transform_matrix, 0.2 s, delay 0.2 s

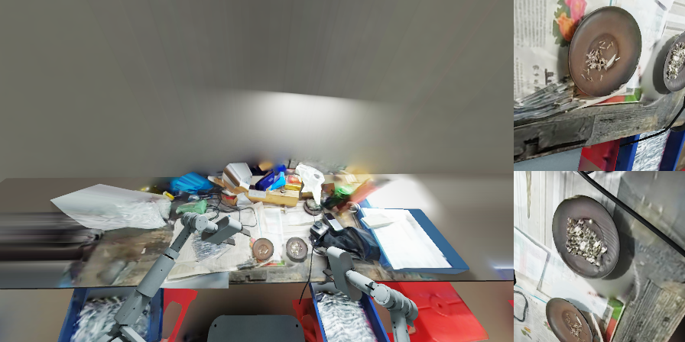R 429 -297 147, 55 15 -82, -79 -22 -57, 88. L 530 77 147, 14 -56 -82, 21 -79 57, 88. Base. Camera 168 0 970, 70 0 -71, 0 -100 0
right matrix: 0.270 -0.791 0.548 0.429 -0.963 -0.222 0.154 -0.297 0.000 -0.570 -0.822 0.147; gripper: 0.088
left matrix: 0.967 0.211 0.141 0.530 0.253 -0.792 -0.555 0.077 -0.005 0.573 -0.820 0.147; gripper: 0.088
base: 0.000 0.000 0.000

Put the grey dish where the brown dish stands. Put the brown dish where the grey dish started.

right matrix: 0.269 -0.792 0.548 0.429 -0.963 -0.221 0.154 -0.297 -0.001 -0.569 -0.822 0.147
base: 0.020 0.000 0.000
